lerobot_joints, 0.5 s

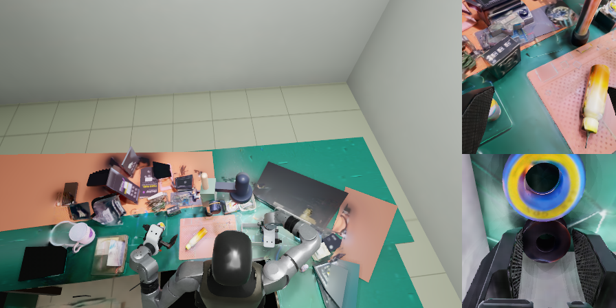R joints -79 -63 92 -2 -28 -38 51, 229 -152 17, -2 1 -100, -3 100 1, 32. L joints 22 39 72 -48 -21 71 -79, 163 275 166, 75 -33 -58, -38 -93 4, 82. Camera -91 17 1199, 53 2 -85, 7 -100 2
{"right_j1.pos": -79.1, "right_j2.pos": -62.7, "right_j3.pos": 92.2, "right_j4.pos": -2.4, "right_j5.pos": -28.5, "right_j6.pos": -37.9, "right_j7.pos": 51.1, "right_grip.pos": 39, "left_j1.pos": 21.9, "left_j2.pos": 39.2, "left_j3.pos": 72.0, "left_j4.pos": -48.0, "left_j5.pos": -20.6, "left_j6.pos": 71.1, "left_j7.pos": -79.4, "left_grip.pos": 100}

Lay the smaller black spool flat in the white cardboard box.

{"right_j1.pos": -78.7, "right_j2.pos": -63.0, "right_j3.pos": 91.8, "right_j4.pos": -2.6, "right_j5.pos": -29.6, "right_j6.pos": -37.8, "right_j7.pos": 51.7, "right_grip.pos": 30, "left_j1.pos": 21.9, "left_j2.pos": 39.2, "left_j3.pos": 72.0, "left_j4.pos": -48.0, "left_j5.pos": -20.6, "left_j6.pos": 71.1, "left_j7.pos": -79.4, "left_grip.pos": 100}
